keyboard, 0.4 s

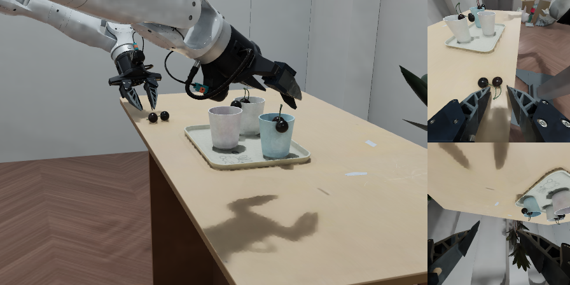R 110 204 936, 67 57 48, -59 1 81, 76. L -181 349 1461, 37 67 -64, -86 0 -50, 32. Camera 387, 0 30 96, 100 0 0

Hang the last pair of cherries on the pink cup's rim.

L> d2 f24 s3 x1
